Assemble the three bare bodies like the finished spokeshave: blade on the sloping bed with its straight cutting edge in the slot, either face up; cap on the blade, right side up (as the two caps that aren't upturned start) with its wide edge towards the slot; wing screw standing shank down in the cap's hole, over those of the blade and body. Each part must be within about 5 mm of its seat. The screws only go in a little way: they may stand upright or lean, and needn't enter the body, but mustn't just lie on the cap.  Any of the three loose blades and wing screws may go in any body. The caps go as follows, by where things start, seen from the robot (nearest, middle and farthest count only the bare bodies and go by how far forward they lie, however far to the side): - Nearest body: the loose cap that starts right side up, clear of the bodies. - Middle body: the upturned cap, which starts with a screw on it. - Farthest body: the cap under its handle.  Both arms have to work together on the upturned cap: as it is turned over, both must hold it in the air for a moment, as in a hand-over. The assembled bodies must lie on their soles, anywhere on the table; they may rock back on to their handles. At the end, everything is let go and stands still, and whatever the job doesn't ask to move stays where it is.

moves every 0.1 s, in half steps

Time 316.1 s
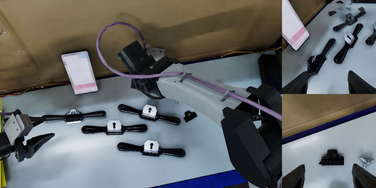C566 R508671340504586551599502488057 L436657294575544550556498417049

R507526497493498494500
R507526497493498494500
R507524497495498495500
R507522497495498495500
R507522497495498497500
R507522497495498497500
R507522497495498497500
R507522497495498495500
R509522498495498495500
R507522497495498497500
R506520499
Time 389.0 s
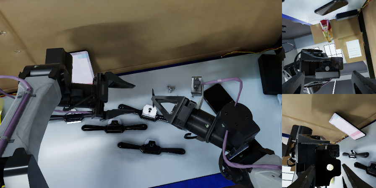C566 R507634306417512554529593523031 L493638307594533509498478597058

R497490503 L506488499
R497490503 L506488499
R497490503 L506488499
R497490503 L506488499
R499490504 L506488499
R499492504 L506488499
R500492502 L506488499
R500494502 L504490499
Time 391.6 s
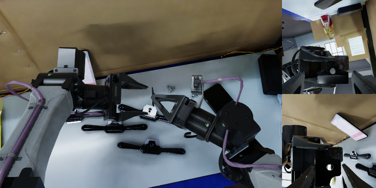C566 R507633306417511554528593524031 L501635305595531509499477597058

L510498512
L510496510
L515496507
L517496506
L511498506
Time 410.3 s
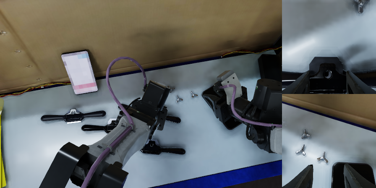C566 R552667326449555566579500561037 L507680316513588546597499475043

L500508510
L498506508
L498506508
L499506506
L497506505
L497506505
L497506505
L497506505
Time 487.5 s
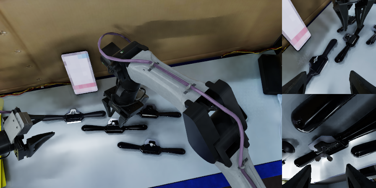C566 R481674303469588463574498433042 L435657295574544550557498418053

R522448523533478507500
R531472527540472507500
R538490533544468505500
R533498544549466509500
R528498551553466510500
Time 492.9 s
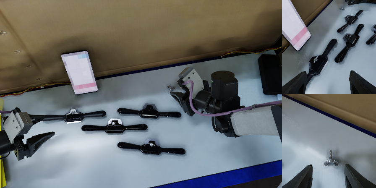C566 R527676333440556557569501572039 L435657295574544550557498418053

R496492507
R496492507
R496492507
R496492507
R494500511
R493506513
R490516516
R488516520504498501500
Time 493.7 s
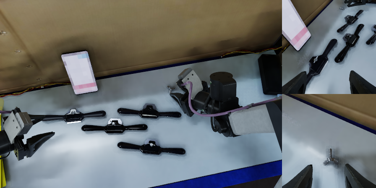C566 R527679333440557556569502572039 L435657295574544550557498418053

R485512521
R488504520506498501500
R490502518506498501500
R490502516506498501500
R489506514506498501500
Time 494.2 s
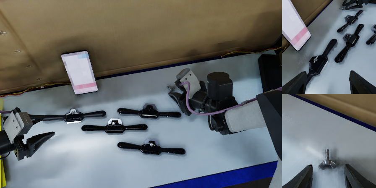C566 R527683335440556556569501572039 L435657295574544550557498418053

R492502510
R492500510
R492502508
R492502507
R493502505
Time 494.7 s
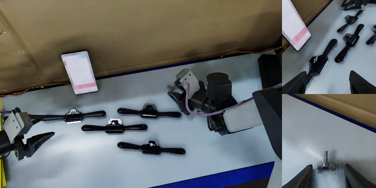C566 R526684336439555557569500573039 L435657295574544550557498418053

R493502503
R493502503
R493502503
R493502503
R496502501
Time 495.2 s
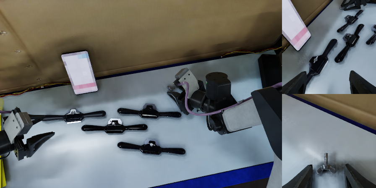C566 R526684337439554557568500573039 L435657295574544550557498418053

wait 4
R500500500
R500500500498500500495
R502500500498500500495
R502500500498502500491
R502500500500502500491
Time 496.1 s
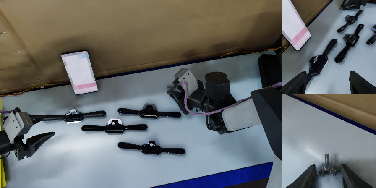C566 R525684337438554557568500573031 L435657295574544550557498418053

R502500500500502500491
R504500501500502500491
R504500501500502500491
R504500501500502500491
R504500501500502500495
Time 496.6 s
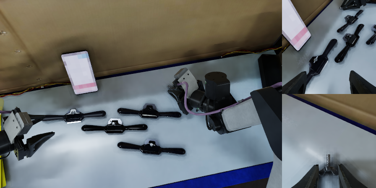C566 R525684337438554557568500573023 L435657295574544550557498418053

R504500501500502500495
R504500501500502500495
R504500501500502500506
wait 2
R502490500
R502480498
R500452498
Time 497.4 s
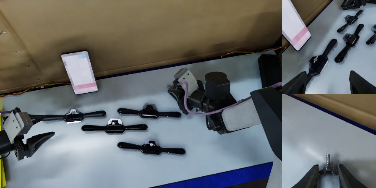C566 R525684337438555557568500573024 L435657295574544550557498418053

R500424498
R495416497492506500500
R493426494482514500500
R488456487469520499500
R488476481459524499500
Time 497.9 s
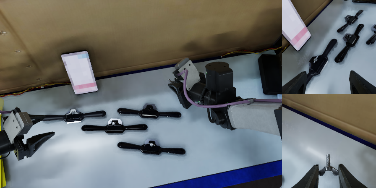C566 R524672337442558557571503570024 L435657295574544550557498418053

R490486479455530498500
R494486480453534498500
R494484480453536500500
R494484478453536500500
R495484476453538500500
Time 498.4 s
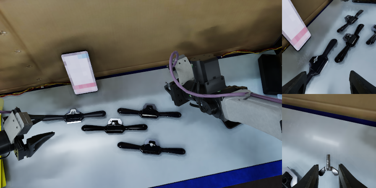C566 R522673334453574548584520551024 L435657295574544550557498418053

R493484474451538498500
R493484474451538498500
R494488472451538498500
R497498467447538497500
R498510461444538496500
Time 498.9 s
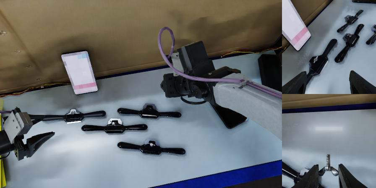C566 R519669332461584538591529529024 L435657295574544550557498418053

R497514458444536496500
R497510458444536496500
R495504458444536496500
R495502458444536496500
R493500456444536496500
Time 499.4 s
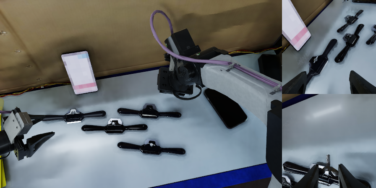C566 R517671329469593518595532496024 L435657295574544550557498418053

R493500449444536496500
R491500449444534496500
R489498446441534497500
R489496448441534497500
R489494446441534497500
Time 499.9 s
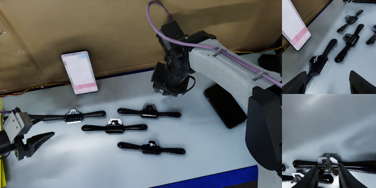C566 R514671327471596500592528471024 L435657295574544550557498418053

R492492445441536497500
R492490445439536497500
R491488447441534497500
R491486447441534497500
R497486450451526498500
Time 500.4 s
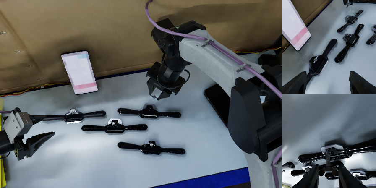C566 R510672322469592478583515446024 L435657295574544550557498418053

R498484451452526496500
R498484454450528495500
R500484461458522497500
R504486464464520498500
R506484462468516497500
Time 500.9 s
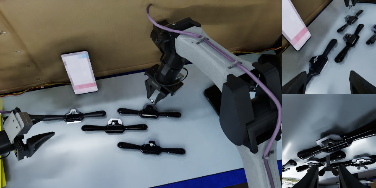C566 R509672318466588466575504434024 L435657295574544550557498418053

R504482470474512498500
R504484474478508497500
R506486475482506498500
R507488475484504499500
R507488477484504499500
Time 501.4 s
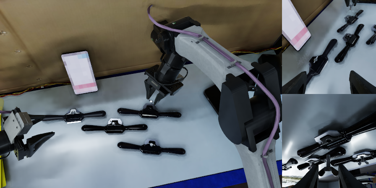C566 R508671318465586464573501432024 L435657295574544550557498418053

R509488477484504497500
R509488477486504497500
R509488477486504497500
R509488479486504497500
R509488479486502499500
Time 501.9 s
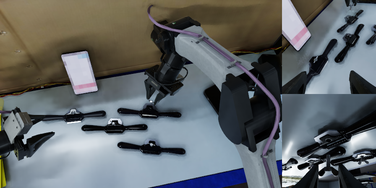C566 R508671317465586463573501432024 L435657295574544550557498418053

R509488479486502499500
R509488479486502499500
R509488479486502497500
R507488479486502499500
R507488479486502499500
R507490479486502499500
R507490479486502497500
R509490479486502497500
R509488479486502497500
R509488479486502497500
R509488479488502497500
R509490479488502497500
R509490479488502497500
R509490479488502497500
R509490479486502497500
R509490479488502497500
R506490481488502499500
R506490483490502500500
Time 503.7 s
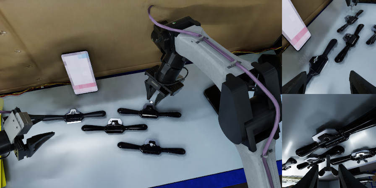C566 R508671317465586462573500431024 L435657295574544550557498418053

R506490483490502500500
R506490483490502498500
R508492483490502498500
R508492483490502498500
R506492483490502498500
R506492483490502498500
R506492483490502498500
R503496484490502500500
R503502484490502498500
R497512487490502498500
R494520489490502498500
R492526490492500498500
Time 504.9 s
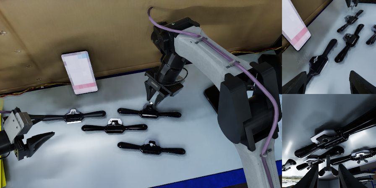C566 R509672316465585461572498431024 L435657295574544550557498418053

R491522494494500501500
R491518496
R491516496
R491518496
R493516494
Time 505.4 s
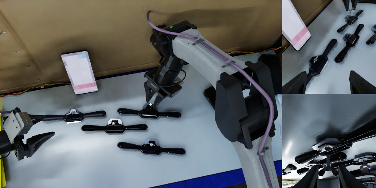C566 R508676317465585461572498431024 L435657295574544550557498418053

R493516492
R495512493
R495512493
R495512493
R495510493
R495510493
R495512493
R495512493
R495512493
R495512493
R495510493
R493512492
R494514490
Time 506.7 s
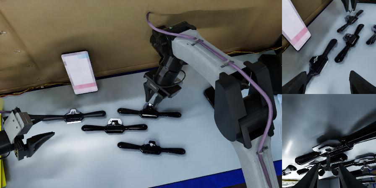C566 R507676317464585460572498431024 L435657295574544550557498418053

R494516490
R496512491
R497506493
R497498493
R498496491
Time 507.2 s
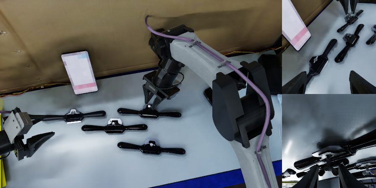C566 R507679317464584460572497431024 L435657295574544550557498418053

R498496491
R498496491
R500496492
R500496492
R500496492
R500496492
R500496492
R500496492
R500496492
R500496492
R499496494
R501494494
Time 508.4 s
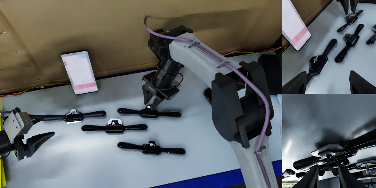C566 R507679316465584459572497431024 L435657295574544550557498418053

R501494496
R501494496
R503494497
R501494496
R501494496
R503494497
R501494496
R501494496
R501494496
R503494497
R503496497
R503498497
R503500497
R503504497
R501504496
R500504498
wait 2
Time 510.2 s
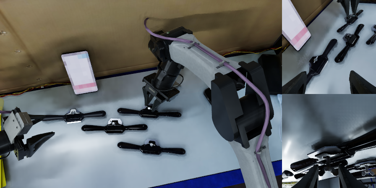C566 R507680315465584458572496431024 L435657295574544550557498418053

hold
hold
R500502502
R500504502
R500504502
R500506502
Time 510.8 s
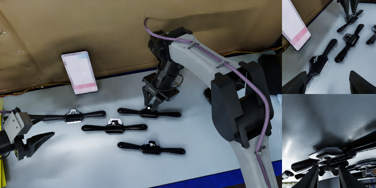C566 R507680316465584459572497431024 L435657295574544550557498418053

R500506502
R500506502
R500506500
R500504500
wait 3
R500504500
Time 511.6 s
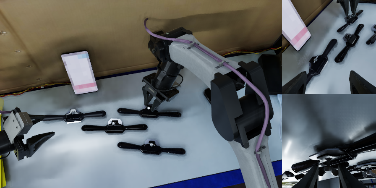C566 R507680316465584459572497431024 L435657295574544550557498418053

R500504500500500500519
R500504500498500500519
R500504500498500500512
hold
hold
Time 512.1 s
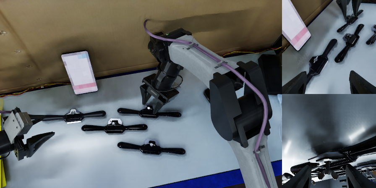C566 R507681315465584458572496431042 L435657295574544550557498418053

hold
R500490502
R500486502
R500466502
R502446500
R509420498
